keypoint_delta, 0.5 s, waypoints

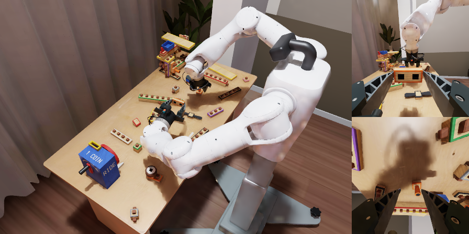R 139 969 1184, 19 92 36, -86 -2 50, 49. L 7 873 961, 44 -1 90, 90 5 -44, 63. Camera 1036, 0 71 70, 100 0 0

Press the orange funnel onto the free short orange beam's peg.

R486507508513487524500489519 L500500500462498518536502482
